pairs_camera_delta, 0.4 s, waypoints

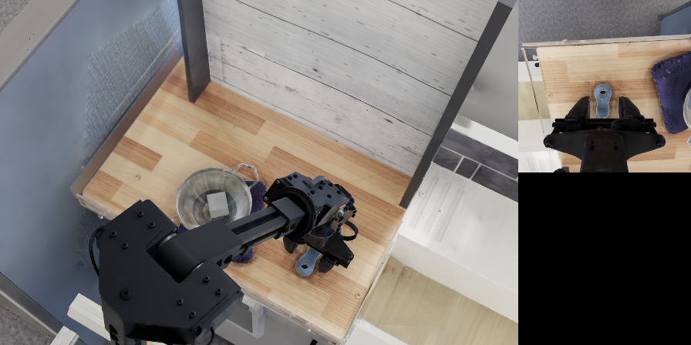R 64 100 829, -4 45 89, -84 -49 21, 36. Camera 819, 0 -43 -90

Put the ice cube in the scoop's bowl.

position x=-68 y=-55 z=-19 rotation rx=+2.3 ry=-10.4 rz=-25.4 grip=+1
